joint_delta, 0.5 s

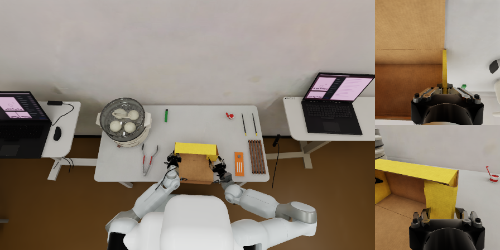R joints -32 25 -57 108 59 15 32, 463 -178 70, 82 32 -47, 37 -93 2, 60. L joints 58 -68 13 -101 141 -23 46, 507 76 73, 82 -3 -57, 3 100 -1, 9. Camera 58 -16 1413, 43 1 -90, 3 -100 0

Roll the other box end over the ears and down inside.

R480636539497533485758480 L500501500500500500498491
